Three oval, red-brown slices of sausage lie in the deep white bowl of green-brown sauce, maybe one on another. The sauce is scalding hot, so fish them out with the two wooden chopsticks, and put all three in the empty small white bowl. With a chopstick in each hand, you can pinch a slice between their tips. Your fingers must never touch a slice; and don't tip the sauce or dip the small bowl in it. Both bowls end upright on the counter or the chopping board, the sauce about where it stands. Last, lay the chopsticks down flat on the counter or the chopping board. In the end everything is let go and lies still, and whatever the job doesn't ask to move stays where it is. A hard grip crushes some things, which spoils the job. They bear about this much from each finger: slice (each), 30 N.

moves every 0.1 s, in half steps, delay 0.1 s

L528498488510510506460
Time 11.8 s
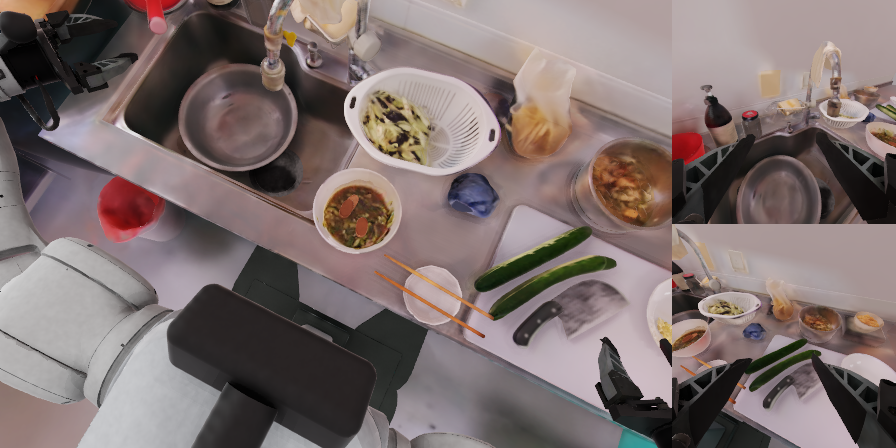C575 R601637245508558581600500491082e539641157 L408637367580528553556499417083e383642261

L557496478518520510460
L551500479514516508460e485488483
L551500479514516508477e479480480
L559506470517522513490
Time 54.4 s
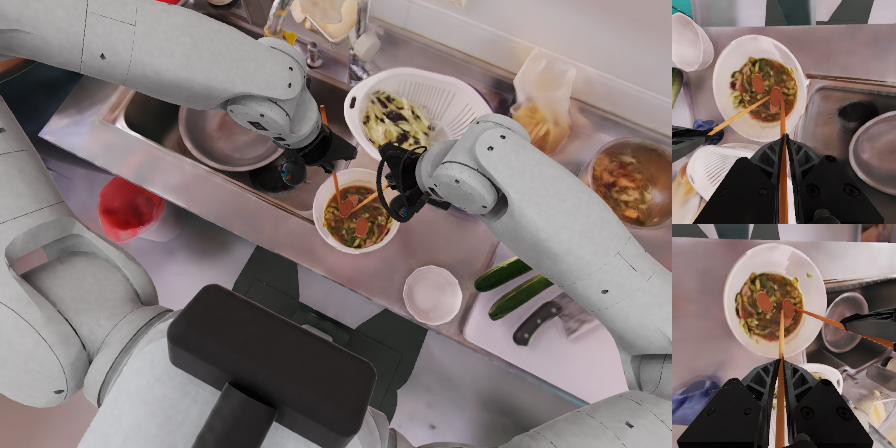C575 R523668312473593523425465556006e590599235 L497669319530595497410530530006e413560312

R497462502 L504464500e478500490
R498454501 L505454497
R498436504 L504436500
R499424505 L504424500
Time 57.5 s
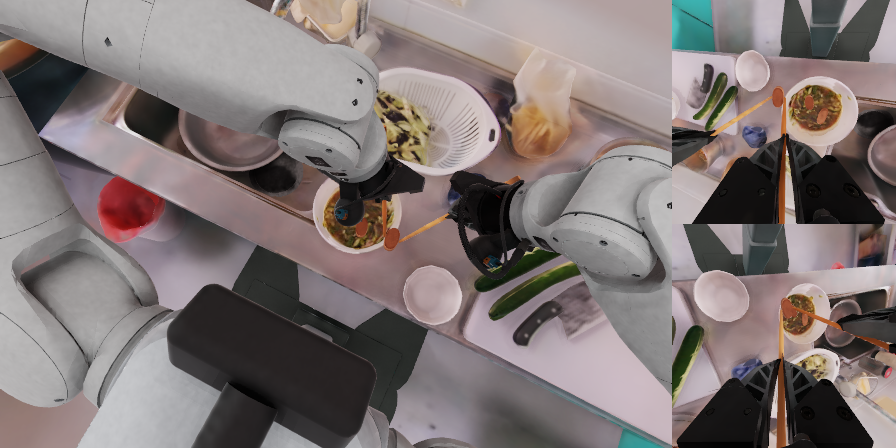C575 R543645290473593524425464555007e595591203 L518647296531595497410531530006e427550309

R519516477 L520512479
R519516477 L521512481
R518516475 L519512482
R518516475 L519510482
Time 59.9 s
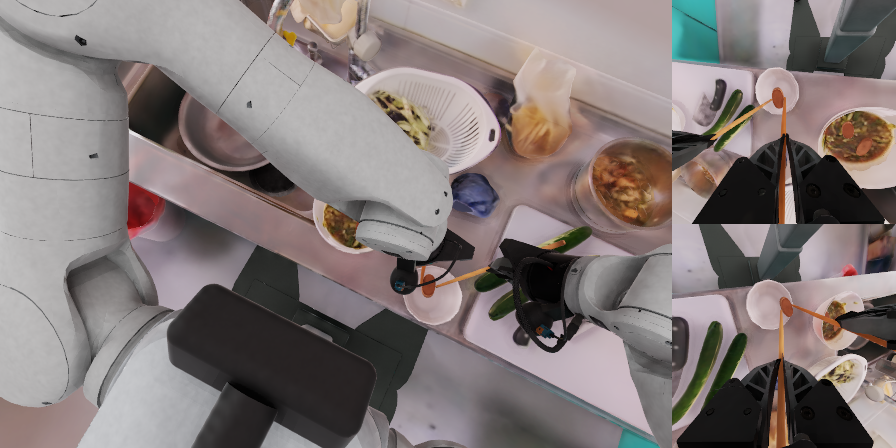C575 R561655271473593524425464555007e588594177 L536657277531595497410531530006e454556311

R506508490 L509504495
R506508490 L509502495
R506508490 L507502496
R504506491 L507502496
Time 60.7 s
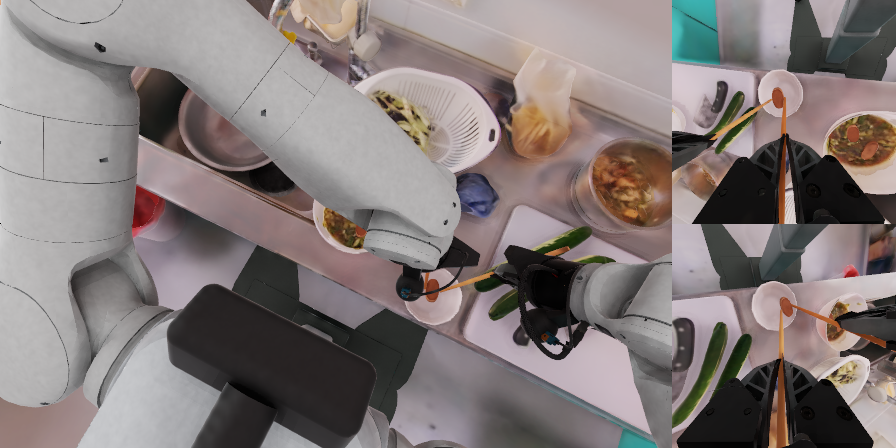C575 R563656269473593524425464555007e587594174 L538659275531595497410530530006e457557311

R504506491 L505502497
R504506491 L507502496
R505506492 L508502498
R505508492 L505502497
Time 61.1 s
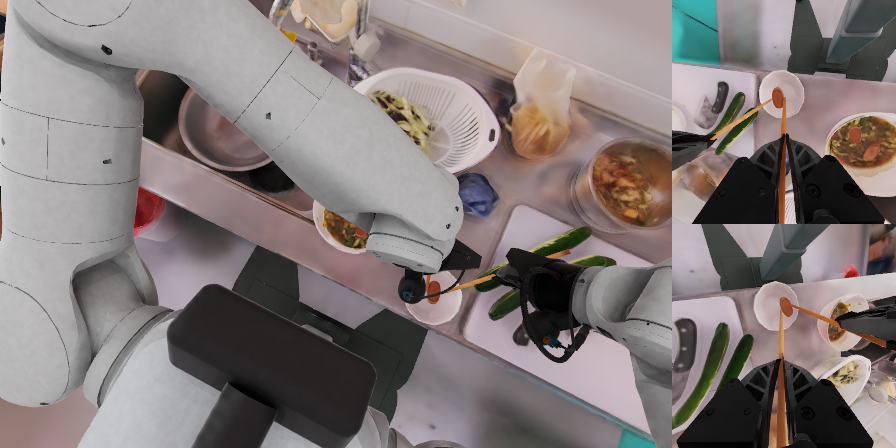C575 R563657268473593524425464555007e586594174 L538659274531595497410531530006e458557310

R505508492 L505502497
R502506492 L505502497
R503504494 L504500500
R501504495 L504500500
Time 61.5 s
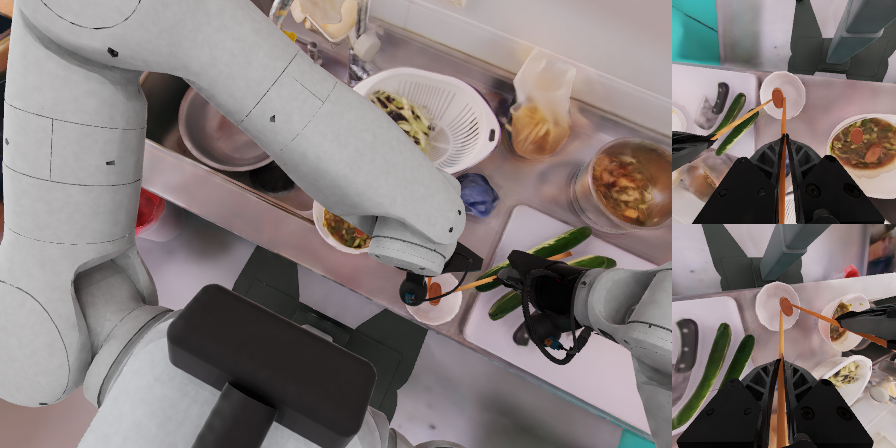C575 R564657268473593524425464555007e586594173 L539659273531595497410531530006e458557310

R500504496
R500504496
R500504496
R500504496
R501504497
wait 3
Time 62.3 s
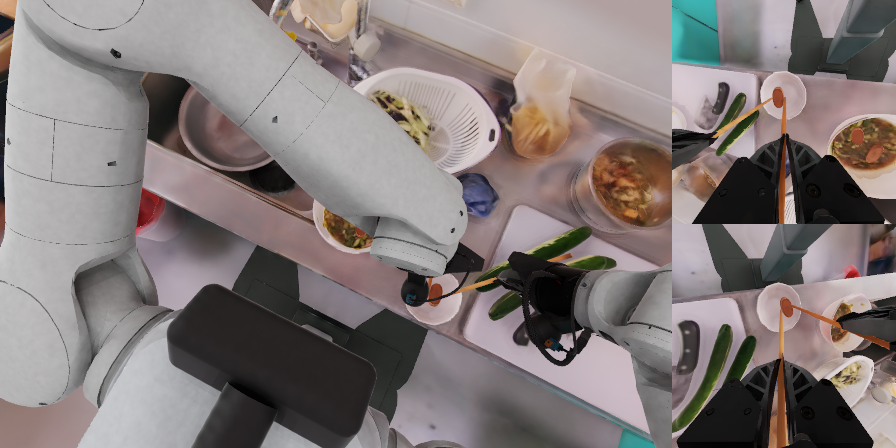C575 R564658267473593524425464556007e586594173 L539659273531595497410531530006e459558310

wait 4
R500510500 L500512500
R500522500 L501524502
R499530498 L500532500
R499530498 L499532498
R499530498 L499532498
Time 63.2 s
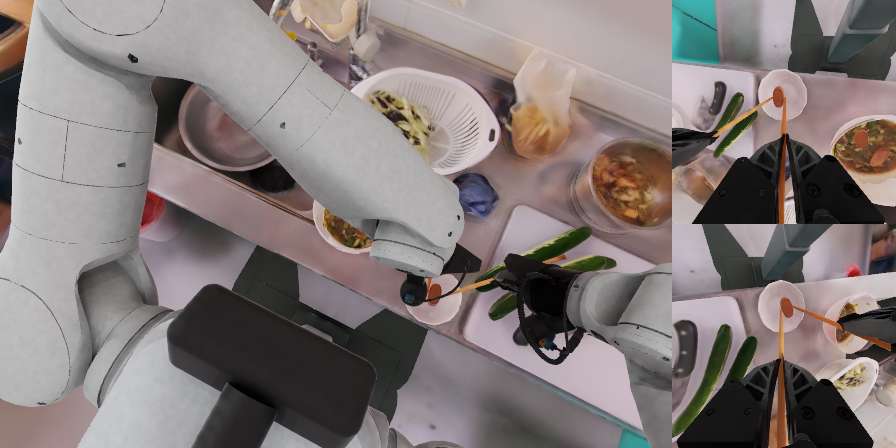C575 R564662267473593524425464556007e586594173 L540663274531595497410531530006e461560311

R500526500 L499528498
R498526501 L499528498
R498526501 L498530501
R497528499 L497532499e508528509
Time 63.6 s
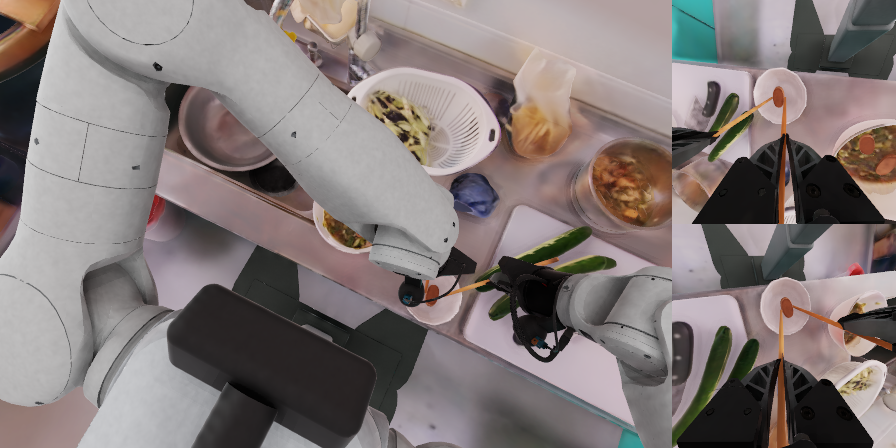C575 R565668267473593524425464556007e586594173 L540669274531595497410531530006e463563311

R497526499 L497530499e506528510
R497528499 L496530498
R498528501 L497530499
R502518496 L493522500
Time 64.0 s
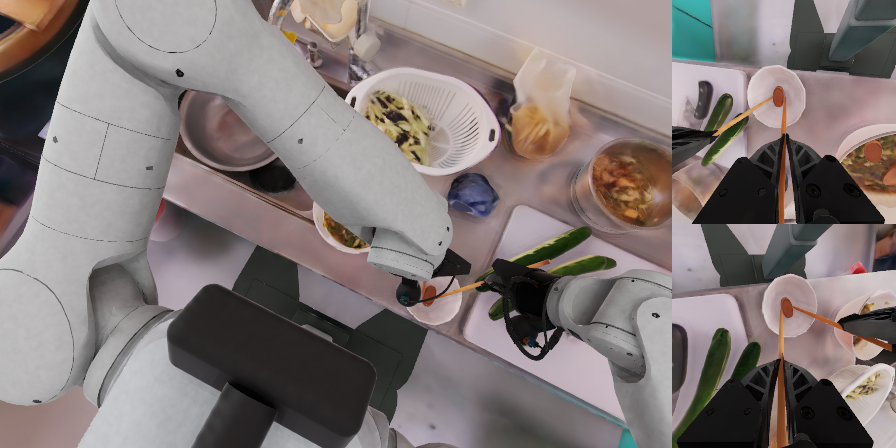C575 R565674267473593524425464556007e587594174 L540675274531595497410531530006e464567312

R505506492 L488512503
R508500493 L488504503
R511502496 L486504504
R512498497 L487500505
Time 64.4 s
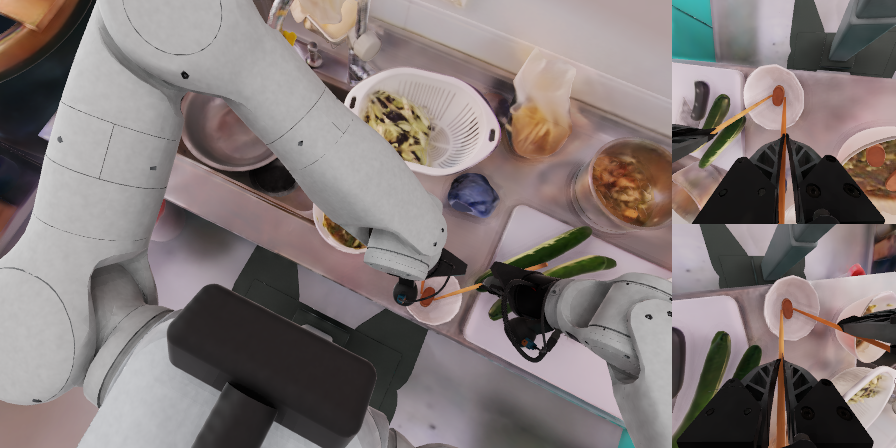C575 R565675266472593524425463555007e586594173 L539676274532595497410532530006e464568313

R512494497 L487496505
R511476498 L488480503
R512460500 L488464500
R511440503 L492442502
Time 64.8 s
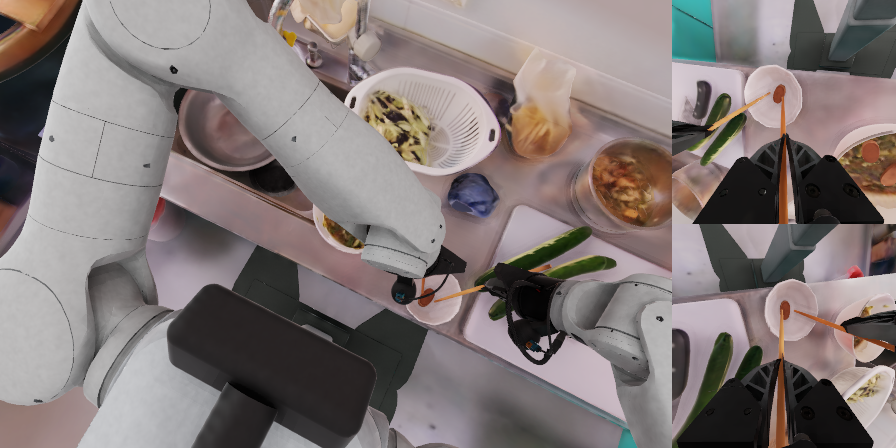C575 R565671265471593523426463556007e586594172 L539672274532595497410531530006e462566313

R511428503 L492428502e464474502
R512452505504500495494 L495454503e474488504
R512484505504500495494 L496488500
R510498501 L491504501
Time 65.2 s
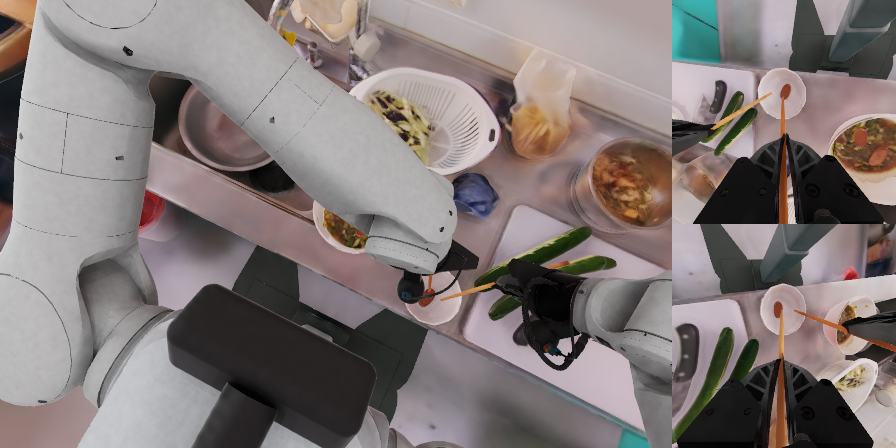C575 R565662266471593524426462555007e585594171 L539662274533595497410532530006e458562313

R509498499 L489504502
R509498499 L489504502
R509500499 L491504501
R507500500 L493504500
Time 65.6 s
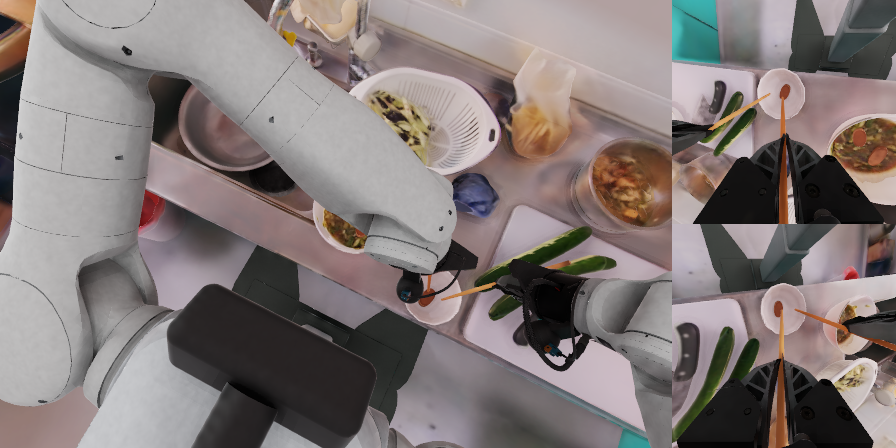C575 R565662266471593524426462555006e585594171 L539662275532595497410531530006e458562313

R504498500 L495504499
R503498501 L496502500
hold
hold
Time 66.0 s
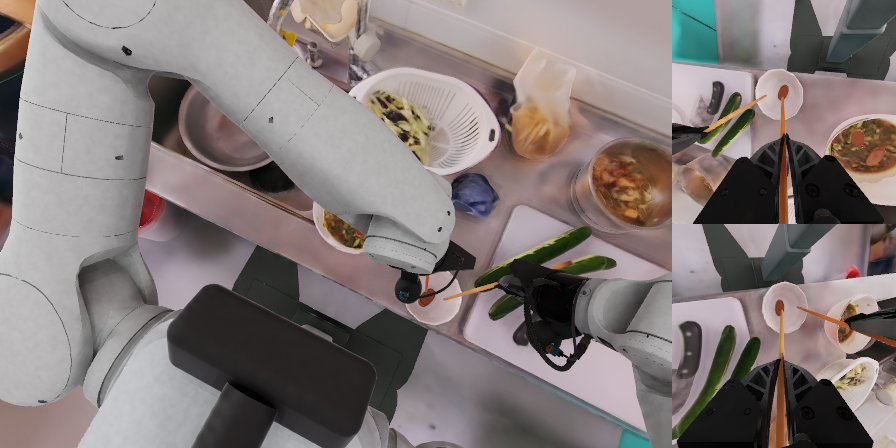C575 R566662266472593525425463555006e585594172 L538663275531595497410531530006e456562313

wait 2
R481474530497502499494 L478468529502504499494
R459448561 L455436557505508497494
R449434579497500499494 L450418581508506493495
R451434578 L449418579506506494495e379484504
R447430580497500499494 L447420580508504493495e380498501
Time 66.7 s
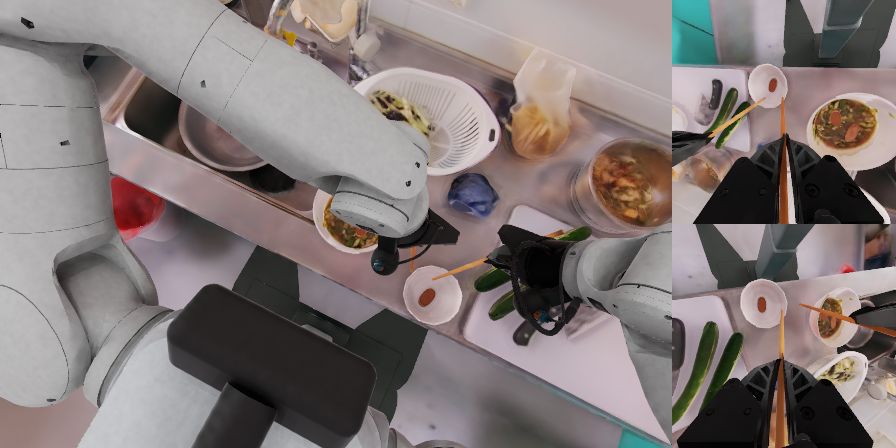C575 R557650279473594522427465559006e592593187 L527650287532595497412530538006e438557314

R443430577496502500494 L447420575507504491495
R459458557 L461452556506502494494
R476488535 L478484538
R484502524499502498494 L481504523
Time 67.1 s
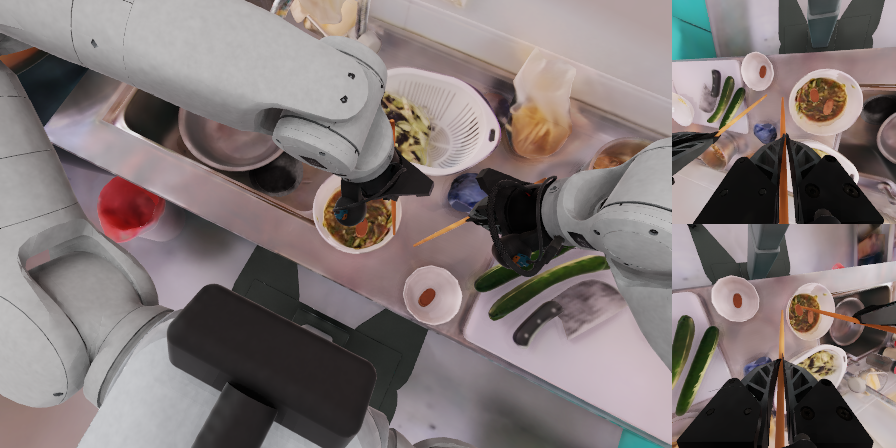C575 R548642290473594520428466560006e595591204 L519640298535594500414532541006e421557313

R479504524 L483504522502502499495
R480504521497500499494 L483504522e473522505
R480504521 L483504522503502498495e472522503
R482504520497500499494 L483504519
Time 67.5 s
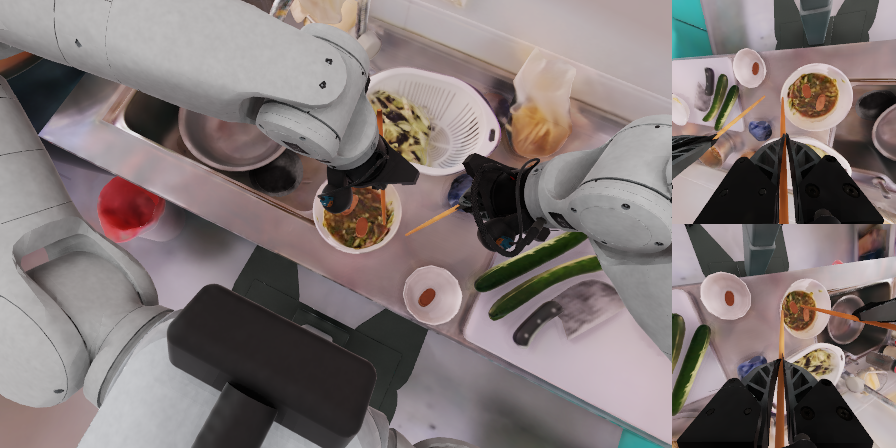C575 R545642294474594520428467561006e595590210 L515641302535594501415532542006e417559313

R482508520497502499494e496480533 L482506517
R482510520e496476533 L483508519502502499495
R483508522496500498494 L483510519
R481508523 L482510520502502499495
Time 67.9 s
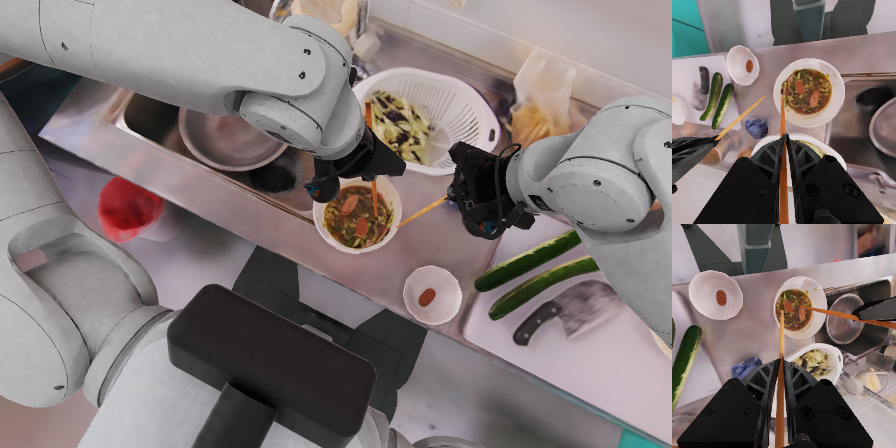C575 R541643299475595518428469562006e595587217 L512642306536593502416531544006e411562313

R480510521497502499494 L482510520
R482510520 L483510519502500499495
R481510518497502499494e492480530 L485510518
R481512518e490478531 L484512516502502499495e477524500
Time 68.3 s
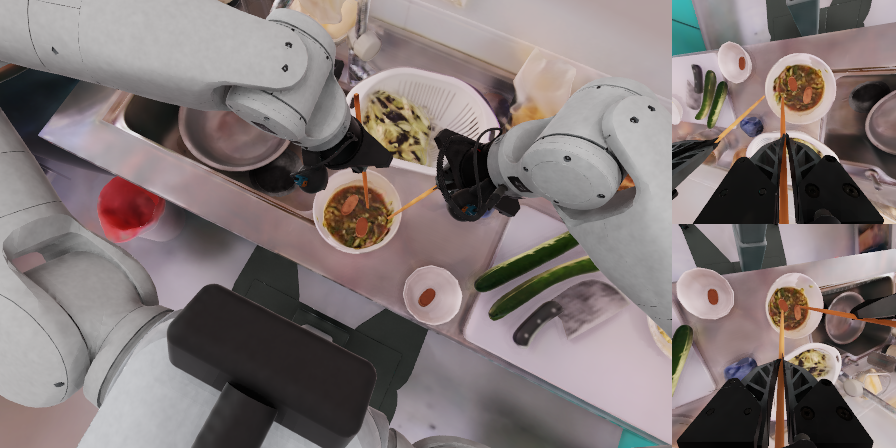C575 R537644303475595518429470563006e593586223 L508644310536593503416531545006e408565312

R483514519496500498494 L484512516e477526500
R483516519 L484514516501502497495
R482514520498502497494 L485514518
R481516518 L482516517502500499495
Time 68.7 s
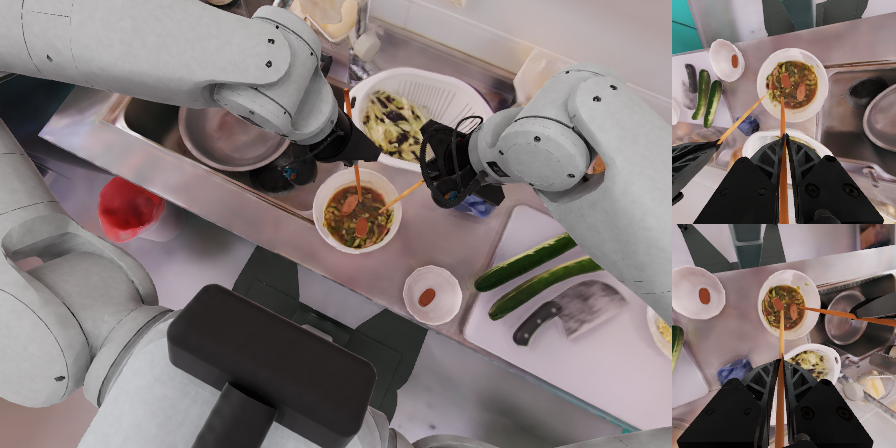C575 R533646307477596516429472565006e591583230 L505646314537593503418531547006e403569312

R480516517 L482514517
R484516516497502499494e486482527 L483512515502502499495
R486520515e487482526 L488518514
R489522513 L490524511
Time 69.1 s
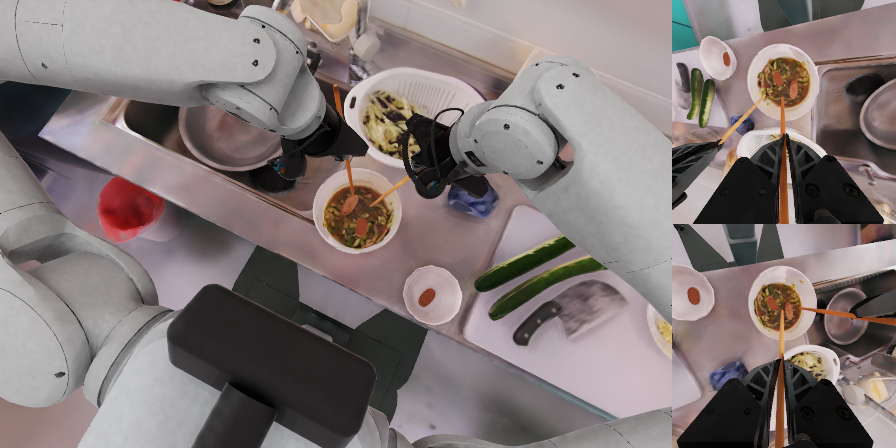C575 R530649310477596516429473565006e589582235 L502649317538592505418531549006e400571311

R488526512496502498494 L489526509
R487528513 L488526512503500501495
R488528512 L489524513
R489526509 L489524509
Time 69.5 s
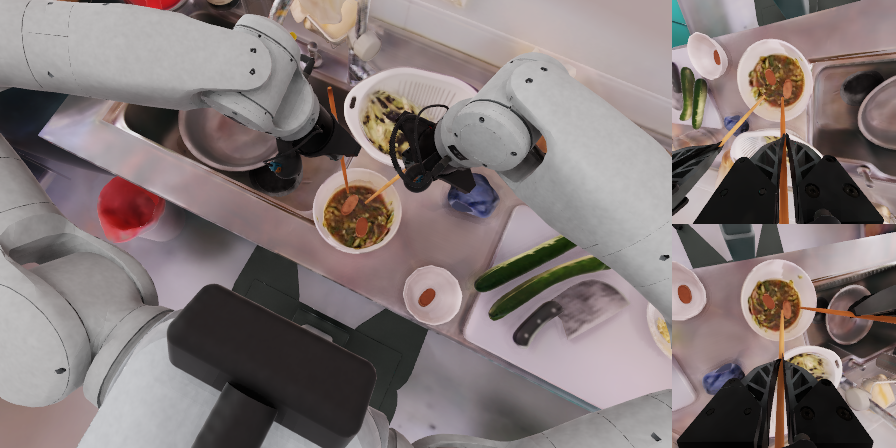C575 R527654314479597515430474566006e587582239 L499654319538592506418530549006e398574311

R491522508 L491522508e488522500
R494516506 L494514506e491520501
R497516502 L498514504
R498520501 L499516503
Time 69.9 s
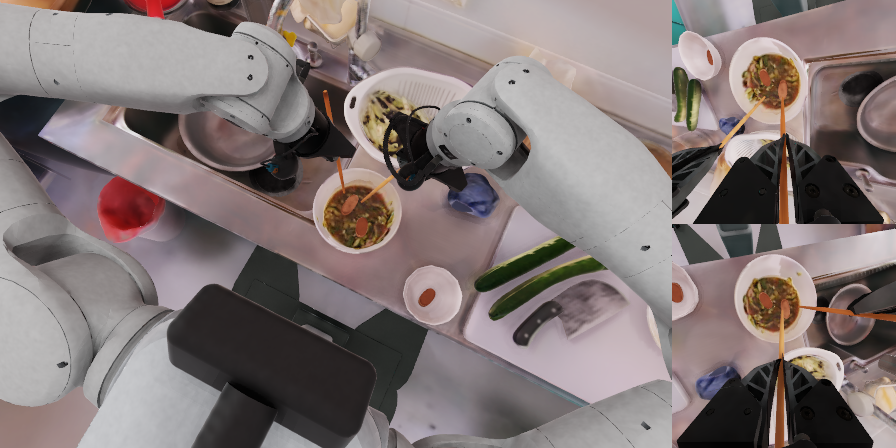C575 R526657315479597515430474566006e586583241 L498657320538592506418530549006e397577311

R497522499 L499518503
R497520499e495498508 L499516503
R497516499499500498494 L499516503
R500514500 L499514503
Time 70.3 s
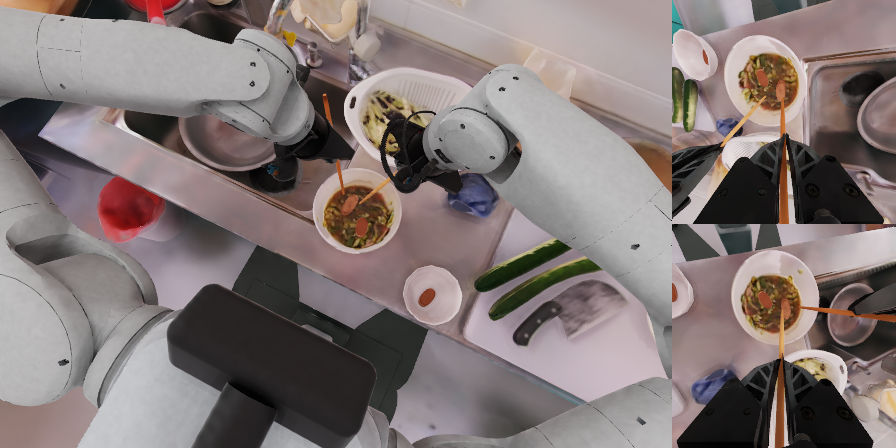C575 R526660315479597515430475566006e586584242 L498660320538592506418530549006e397578311

R498514501 L499512503
R500514500 L501510502
R500512500 L501510502
R500512500 L501510502
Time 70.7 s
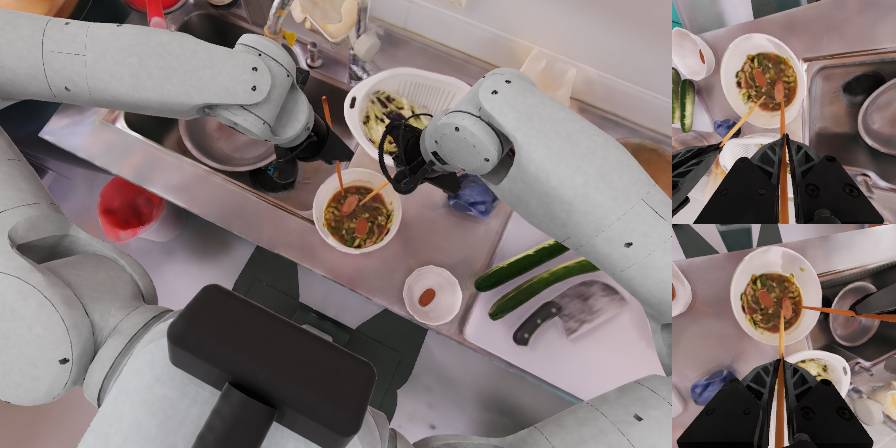C575 R526662315480597515430475567007e586584243 L498662320538592506418530549006e397579311

R497512499 L501510502
R497510499 L501508502
R498510501 L500508500
R500510500 L501508502
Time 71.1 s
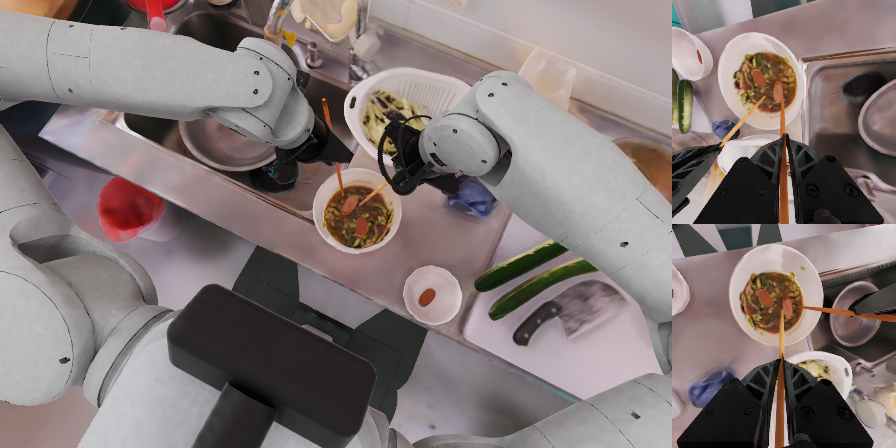C575 R526663315480597515430475566007e586584243 L498663321538592506418530549006e398579312

R499510498 L500508500
R499510498 L501508502
R499510498 L501508502
R499510498 L501506502
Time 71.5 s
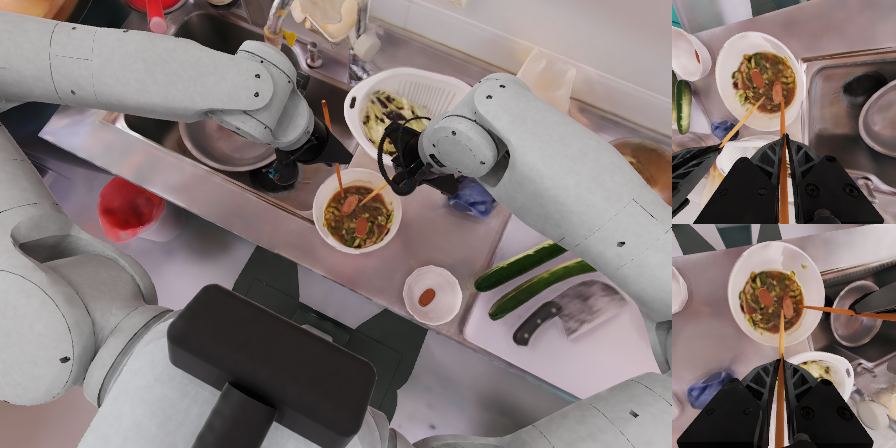C575 R526664315480597515430475567007e586585243 L498665321538592506418530549006e398579312

R497510499 L501506502
R497510499 L501508502
R500510500 L501508502502502499495
R500508500 L501506502
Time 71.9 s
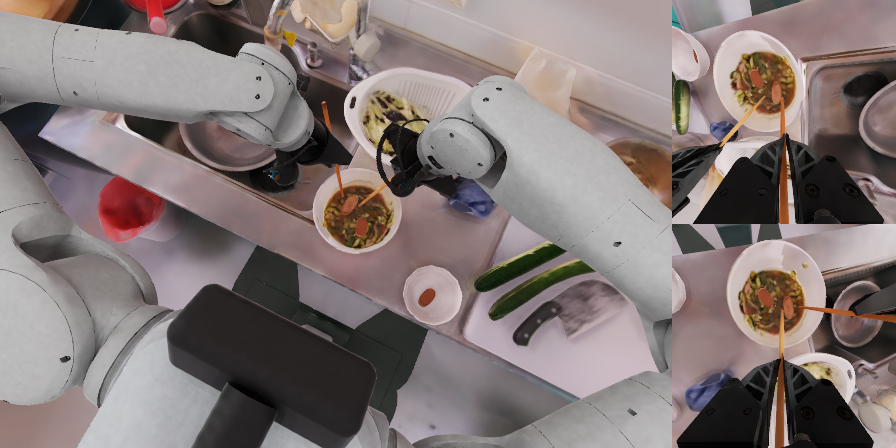C575 R526665315480597515430475566007e586585244 L498665321538592506418530549006e398580312

R499506498
R497504499
hold
hold
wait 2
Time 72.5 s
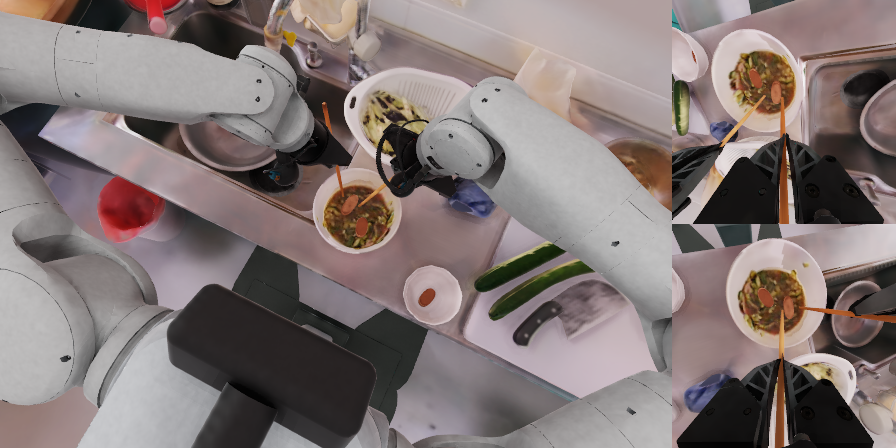C575 R525666315480597514430475567007e586585244 L498666321538592506419530550006e398580312

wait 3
R498506497502502499494 L498508497
R496512493 L496516493
R495516491501500497494 L496518493502498499495
R499514494 L497514495
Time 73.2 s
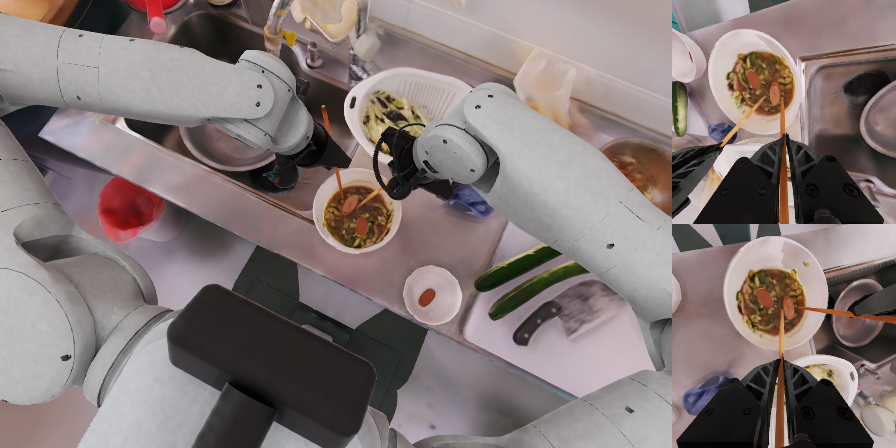C575 R525668315481597516430475567007e586586244 L497668321538592507419530550006e398581312

R497510495 L499512494
R498508497 L501508497
R499504498 L501504497
hold
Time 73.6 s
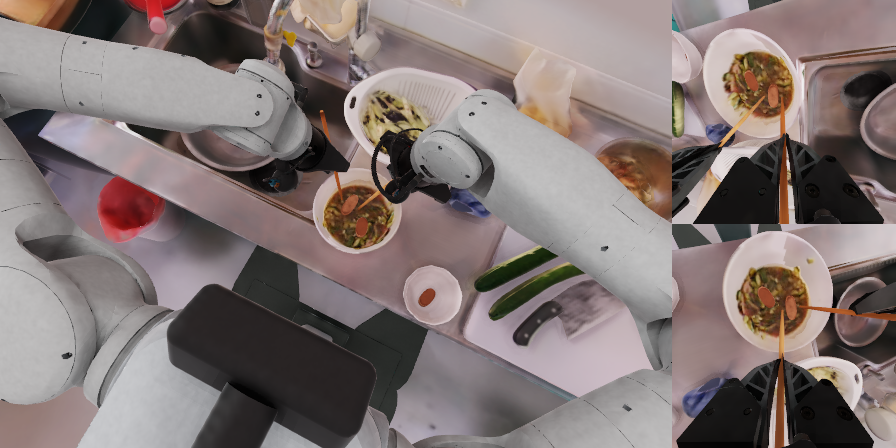C575 R525670314481597516430476567007e585586244 L497670320539592507419530550006e398582312

R494500501 L505500497
R490500503 L509500495
R491500505 L508500493
R494500506 L508500493
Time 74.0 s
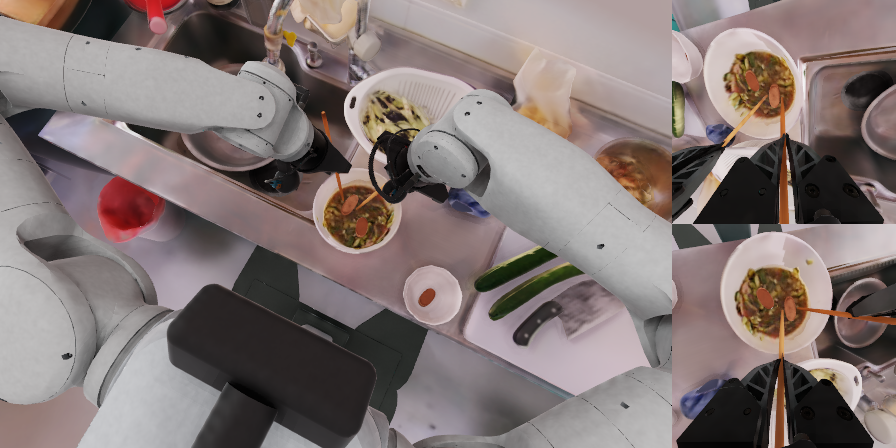C575 R524670315482597516430476567007e585587245 L498670320539592507419530550006e398581313

R496498505 L506500494
R496498505 L506498494
R496498505 L506498494
R494498506 L506498494
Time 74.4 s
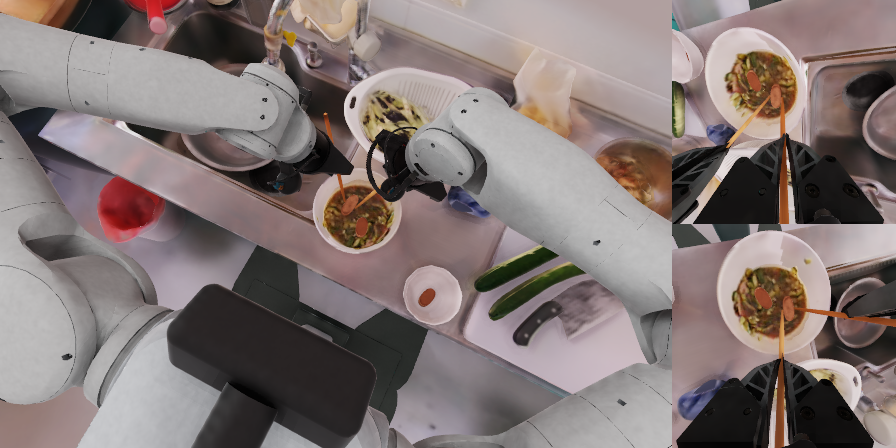C575 R523670315482597515430476567007e585587246 L498670319538592508418530549006e399581313

R496498505 L505498492
R497498502 L505498492
R497492502 L503492494
R497488502 L503488494
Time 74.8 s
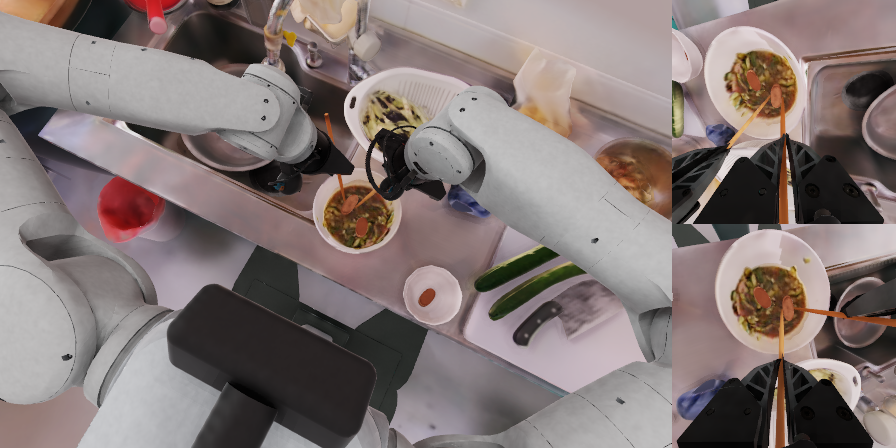C575 R523670316482597515430476567006e584586246 L499670319538592508418529549006e400581313

R498478504 L504480495
R498472504 L505474497
R498458504 L505460497
R497450502 L505450497
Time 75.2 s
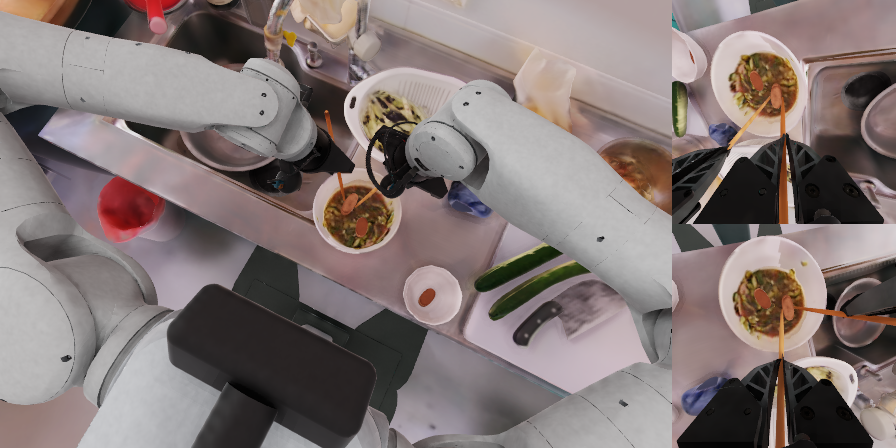C575 R523667315482597515430477567006e584585246 L498667319538592507418529549006e399580313

R499432505e504486491 L506432499e484496489
R498418504e503482489 L506418499e483494487
R497444506 L507446500
R497478506 L505478501
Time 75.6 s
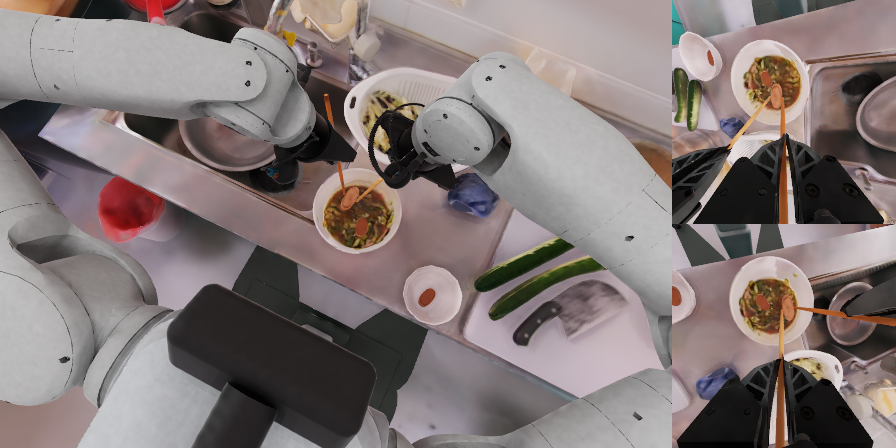C575 R523655315482597515430477567006e585582245 L499655319538592507418529549006e397579311

R497494502 L502496496
R497494502 L504496495
R498496504 L504496495
R498496504 L504496495
R498496501 L502498496
R498496501 L502498496
R498496501 L502498496
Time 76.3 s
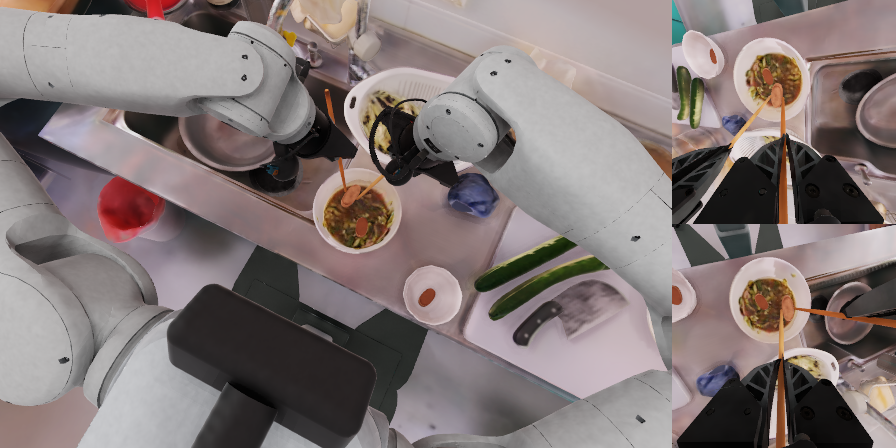C575 R523654316482597515430477567006e585581244 L499653319538592508418530550006e397578311

R497498502 L502498496
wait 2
R521472476 L524474470
R544446449 L548448444
R557432439 L560434432
R556434437 L559436431
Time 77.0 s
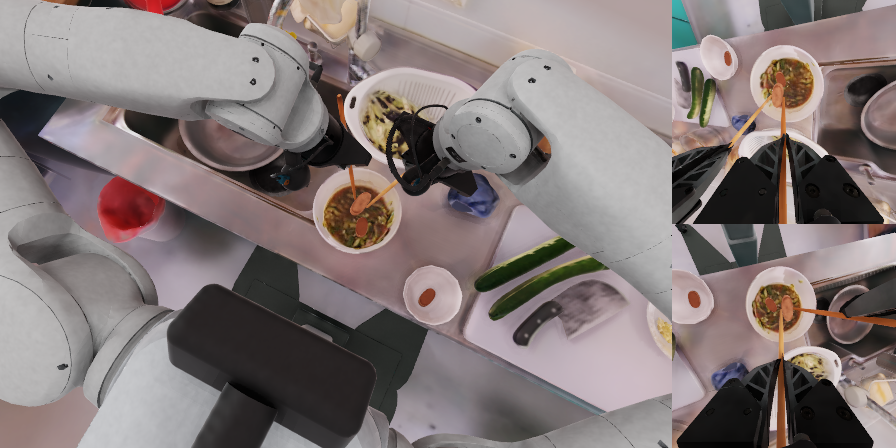C575 R530645307481597515430476567007e589580235 L506645310538592507418530548006e403574313

R539464456 L545466450e550484517
R523496475 L528496469e535502516
R515512477e505490469 L518514475
R518514475e505488469 L519514477
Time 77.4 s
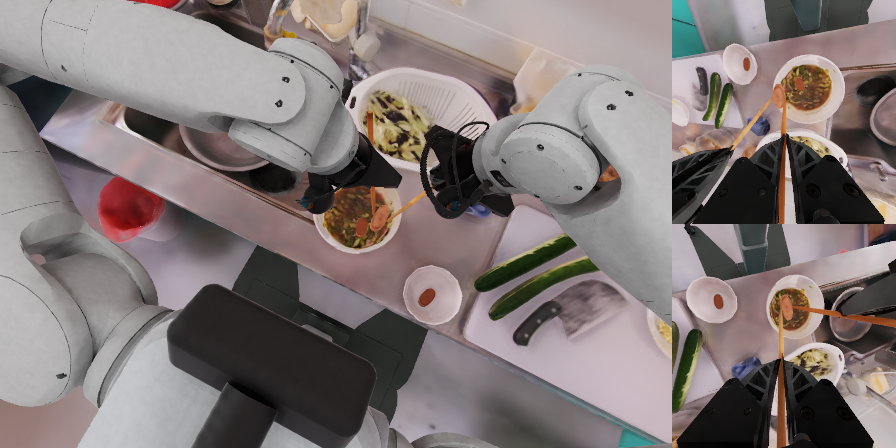C575 R536642300481597516430475567007e592579224 L512642302538592507418530549006e412570316

R519514477 L522512478
R519514477 L520512479
R514512480 L516508484
R514512480 L516508484
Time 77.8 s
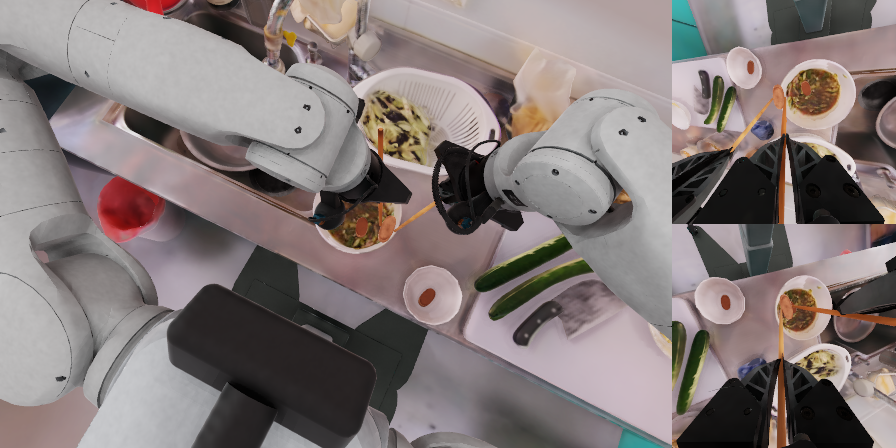C575 R540643296482597516430475567007e593578218 L516644298538592507418530549006e417570318

R516514479 L519510482
R516516476e502498471 L521512481
R518516475e502496471 L521512481
R518514475 L521510481e531512510
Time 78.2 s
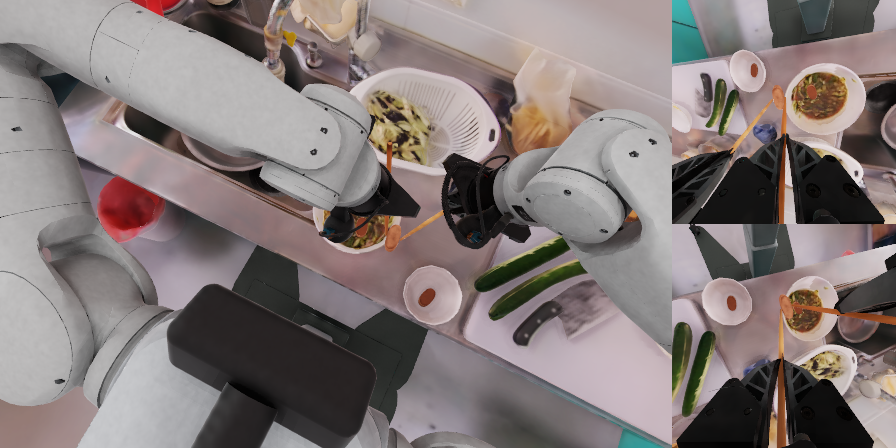C575 R543646293481597516430476567007e594579213 L519646294538592507418530549006e422570319

R518514475 L521510481e531514510
R514514480 L517510485
R514514480 L518508487
R515516477 L521508485
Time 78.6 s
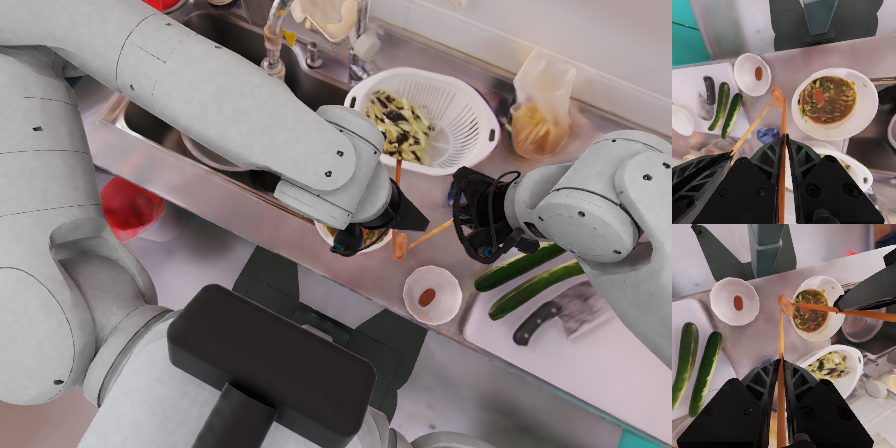C575 R546647289482597517430475567007e594581207 L522648290538592507418530549006e428571320

R517516474 L522510482
R516516472 L522510482
R516518472 L523510484
R516518472 L525510483
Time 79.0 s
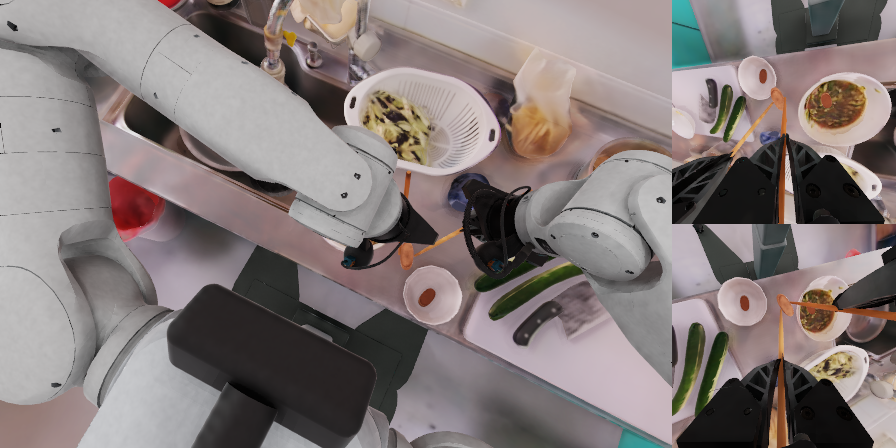C575 R550649285482597517430475567007e594583202 L526651286538592507418530549006e434571321

R512516477 L521506488
R512514477 L519506489
R514516473 L522508487e527514503
R515518470 L525510483e532516502
